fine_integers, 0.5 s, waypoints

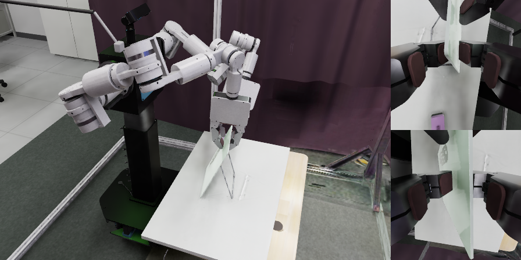R 501 -133 223, -8 13 -99, 99 10 -7, 19. L 483 -65 223, -11 -58 -81, -94 -20 27, 18. Camera 787 -1302 1131, -28 78 -56, 94 34 0
50066,-13302,22287,-20124,-22113,-671,1902,48263,-6490,22279,20460,-15179,3692,1757

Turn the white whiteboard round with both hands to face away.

49622,-13251,22487,-20120,-22182,-776,1331,47819,-6440,22279,20616,-15372,3719,1314
